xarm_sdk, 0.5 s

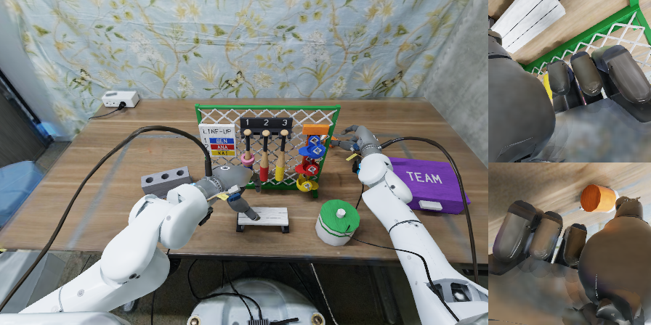R 683 -294 46, 57 40 -71, -60 80 -3, 55, tips -59 -129 237, -59 -198 238, -21 -139 139, -2 -145 134, 13 -153 126. L 378 10 104, -1 -28 -96, 100 -4 0, 68, tips -60 132 219, -63 216 220, -21 151 135, -3 156 125, 14 163 110. Camera 24 20 630, 69 2 -73, 1 -100 -2
right.set_servo_cartesian([682.6, -293.8, 46.3, -177.8, 44.6, -141.7])
right.set_gripper_position(494)
right.move_thumb(-59.4, -128.7, 236.8)
right.move_index(-59.3, -198.3, 238.3)
right.move_middle(-21.5, -139.3, 139.3)
right.move_ring(-2.1, -144.9, 133.6)
right.move_little(12.8, -153.1, 126.4)
left.set_servo_cartesian([377.9, 10.1, 104.3, 179.7, 16.1, 87.7])
left.set_gripper_position(607)
left.move_thumb(-60.1, 132.0, 219.3)
left.move_index(-62.5, 215.6, 220.1)
left.move_middle(-20.7, 150.5, 135.4)
left.move_ring(-2.8, 155.9, 125.4)
left.move_little(14.4, 163.1, 109.8)

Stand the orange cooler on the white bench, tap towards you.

right.set_servo_cartesian([698.8, -285.8, 29.2, -177.6, 44.6, -141.8])
right.set_gripper_position(498)
left.set_servo_cartesian([377.9, 10.1, 104.3, 179.6, 16.1, 87.7])
left.set_gripper_position(629)
left.move_thumb(-59.9, 132.6, 219.3)
left.move_index(-62.2, 214.8, 220.2)
left.move_ring(-2.8, 156.0, 125.3)
